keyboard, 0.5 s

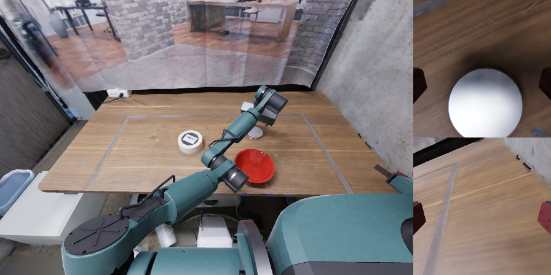R 661 536 316, -1 35 94, 95 31 -10, 86. L 249 563 624, 23 88 43, 89 0 -47, 86. Camera 624, -1 73 68, 100 2 0

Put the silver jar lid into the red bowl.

L> d3 f20 s5
